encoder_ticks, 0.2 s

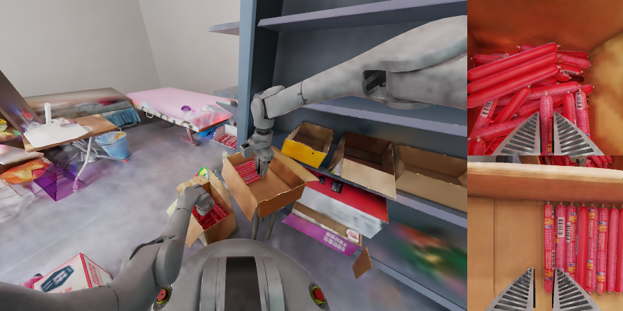R joints 63 -18 -130 -83 36 -25 62, 564 -111 500, 6 -8 -100, 91 41 2, 25. L joints 31 -7 -8 -59 -48 39 44, 583 182 158, 36 1 -93, 65 -72 24, 15. Base. Camera 38 24 987, 81 0 -58, 0 -100 0
2762,1839,567,1108,2453,1761,2751,25,2395,1964,1957,1382,1505,2488,2550,15,0,0,2048

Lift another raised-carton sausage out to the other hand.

2762,1839,565,1108,2452,1761,2751,25,2395,1964,1957,1382,1505,2488,2550,0,0,0,2048
